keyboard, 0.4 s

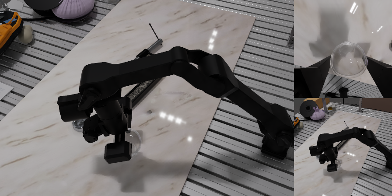R -79 687 453, 21 98 0, -3 1 100, 73. Camera 737, -3 74 67, 100 4 0

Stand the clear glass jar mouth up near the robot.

> d4 r8 w3 j7 x11
